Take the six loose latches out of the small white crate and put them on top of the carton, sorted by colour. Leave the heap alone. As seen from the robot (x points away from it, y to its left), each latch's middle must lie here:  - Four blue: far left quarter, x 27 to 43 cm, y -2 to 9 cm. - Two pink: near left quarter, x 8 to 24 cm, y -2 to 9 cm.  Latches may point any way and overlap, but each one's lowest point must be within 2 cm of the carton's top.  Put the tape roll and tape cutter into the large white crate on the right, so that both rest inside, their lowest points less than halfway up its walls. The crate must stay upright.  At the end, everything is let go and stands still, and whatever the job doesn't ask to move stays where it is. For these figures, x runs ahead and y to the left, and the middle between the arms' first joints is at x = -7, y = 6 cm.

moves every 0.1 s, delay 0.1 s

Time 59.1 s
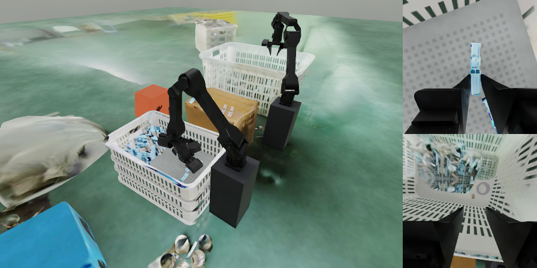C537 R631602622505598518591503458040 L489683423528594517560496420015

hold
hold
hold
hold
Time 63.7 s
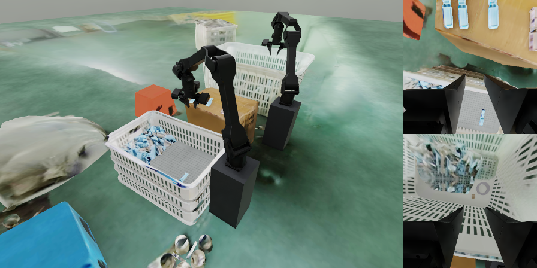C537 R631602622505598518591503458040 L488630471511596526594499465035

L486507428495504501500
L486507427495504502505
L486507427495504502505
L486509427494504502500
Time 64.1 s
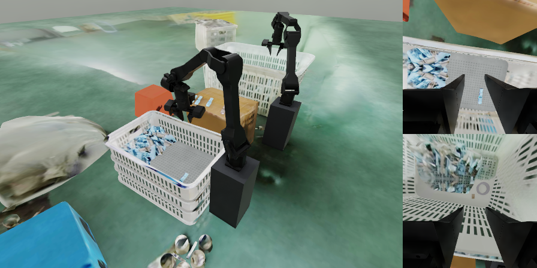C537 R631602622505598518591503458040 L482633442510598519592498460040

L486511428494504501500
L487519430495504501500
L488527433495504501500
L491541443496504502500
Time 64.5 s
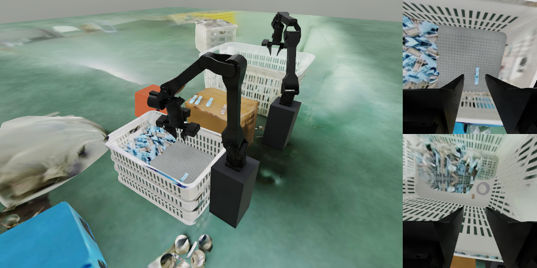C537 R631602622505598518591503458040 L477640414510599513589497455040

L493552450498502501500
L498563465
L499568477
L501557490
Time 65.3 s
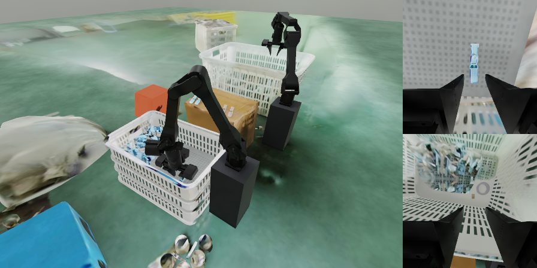C537 R631602622505598518591503458040 L476674398509599511588497453040

hold
hold
hold
L500508499499501501500
L499515499
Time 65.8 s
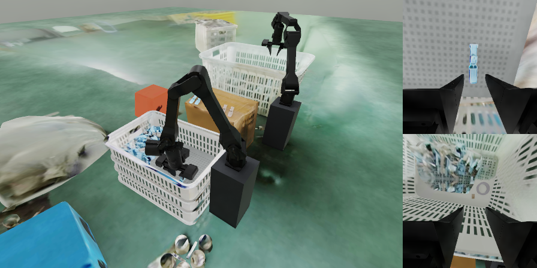C537 R631602622505598518591503458040 L476675398509599511588497453040

L500519500
L500518500
L500515500
L501511500
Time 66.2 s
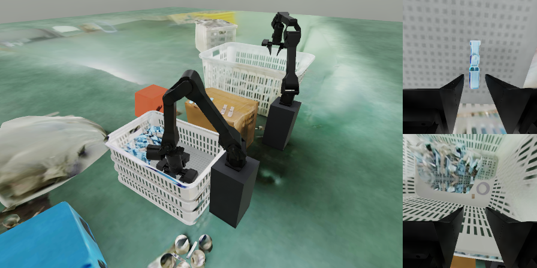C537 R631602622505598518591503458040 L476682398508599510588497453040

L500506501500500500467
L500503500500500500467
L500501500500500500481
L501500500500500500493
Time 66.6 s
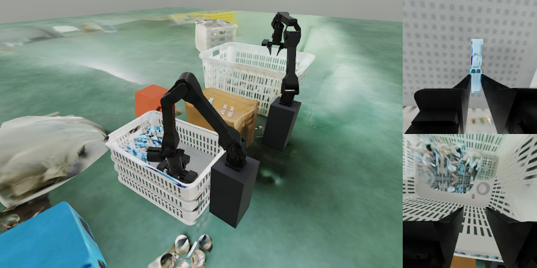C537 R631602622505598518591503458040 L476684398508599510588497453015

L501500500500500500493
L500501500500500500493
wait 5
L501485500
L500469500500500499490
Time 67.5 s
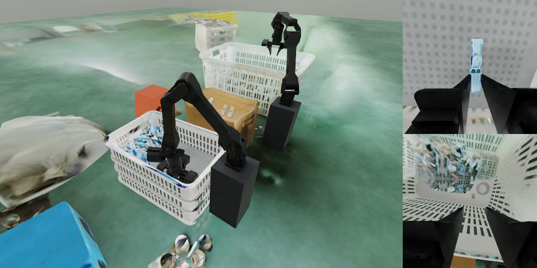C537 R631602622505598518591503458040 L476682398507599510588498453015

L501447501
L499433503
L500428512
L504429520
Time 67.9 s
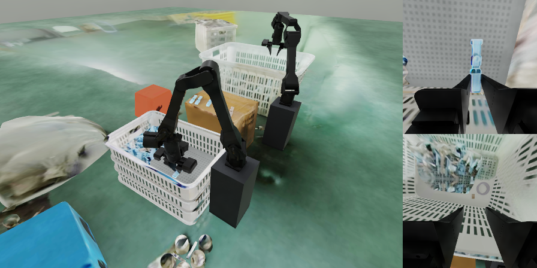C537 R631602622505598518591503458040 L476658400509599510588496452015

L509437536
L511444546501498500490
L515458558502497500490
L517468564503495500490
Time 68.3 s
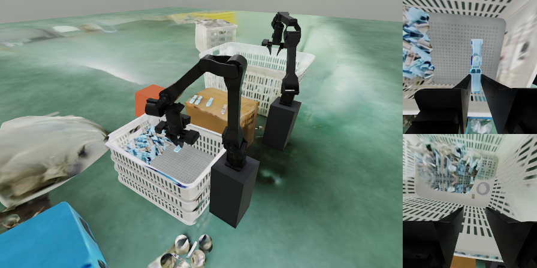C537 R631602622505598518591503458040 L479635417509599510589497454015

L520481570503496500490
L521488571503495500490
L521493571502495500490
L521493572503496501490
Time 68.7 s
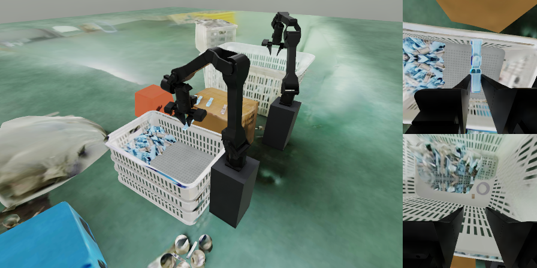C537 R631602622505598518591503458040 L487630445507599514591499460015

L521493572503496501490
L520494571502495500490
L520494572502495500490
L521493572503495500490
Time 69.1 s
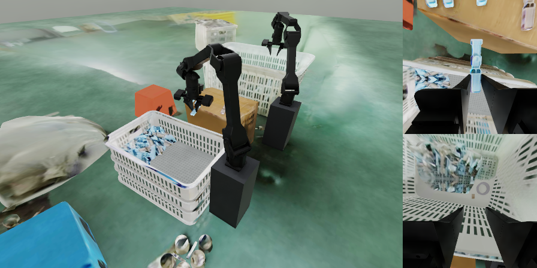C537 R631602622505598518591503458040 L494628474506598517594501465015

L520495571503496501490
L520495570502496500490
L517506562502497500490
L516517553
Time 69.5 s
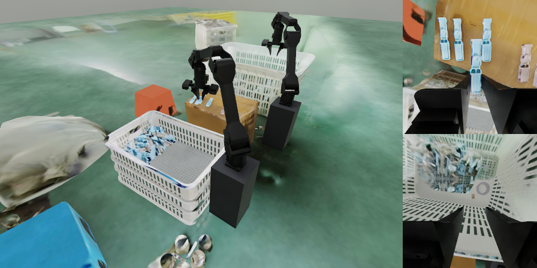C537 R631602622505598518591503458040 L502627502504598521595502470015

L509524533
L505524517
L501516505500499500516
L501506501500499500516
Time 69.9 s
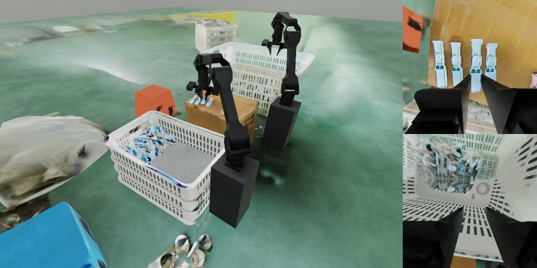C537 R631602622505598518591503458040 L504637511504598520595503470016

L500500500500500500514
hold
hold
hold
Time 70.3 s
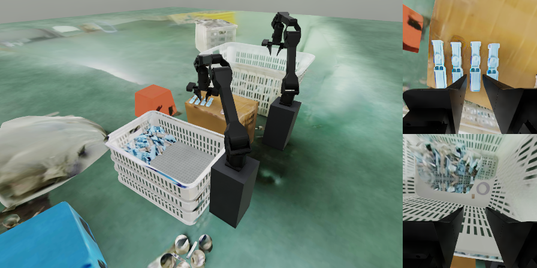C537 R631602622505598518591503458040 L504636511503598521596503471029

hold
L500486499501500500500
L501472498503500501500
L508454485502503501522
L514446471498506500522
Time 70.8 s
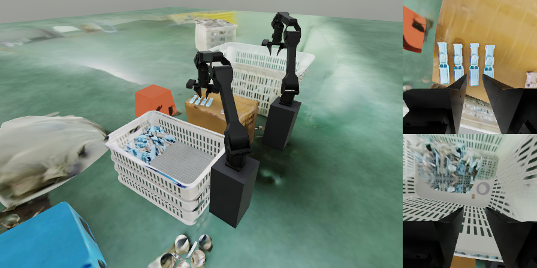C537 R631602622505598518591503458040 L505627510503597524595505470041

L518445462496507499534
L519447460496507498521
L516459468497506499524
L511470476497505499508
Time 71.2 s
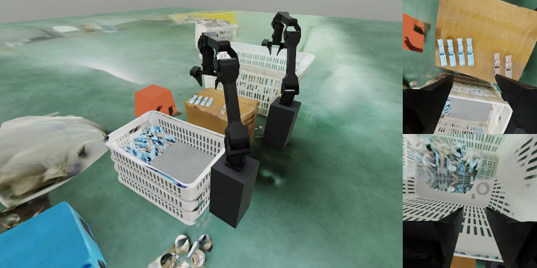C537 R631602622505598518591503458040 L512606495507598517592501461080

L505485489499503500506
L501495496
hold
hold
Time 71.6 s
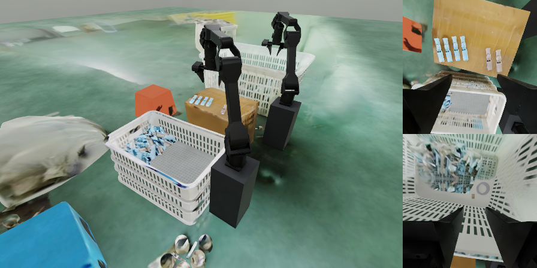C537 R631602622505598518591503458040 L514602492507598516591500458085

hold
hold
hold
hold
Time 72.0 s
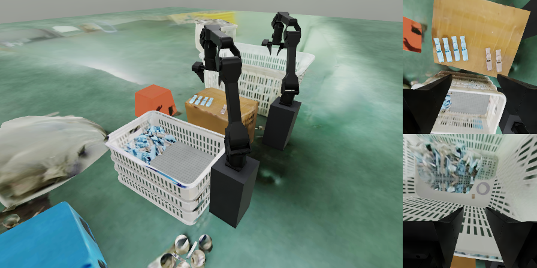C537 R631602622505598518591503458040 L514602492507598516591500458085

hold
hold
hold
hold
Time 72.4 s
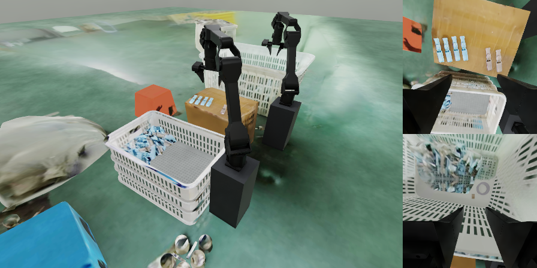C537 R631602622505598518591503458040 L514602492507598516591500458085

hold
hold
hold
hold
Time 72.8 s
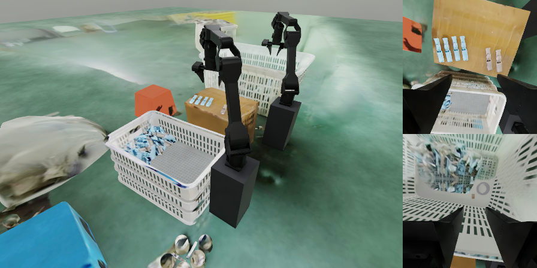C537 R631602622505598518591503458040 L514602492507598516591500458085

done
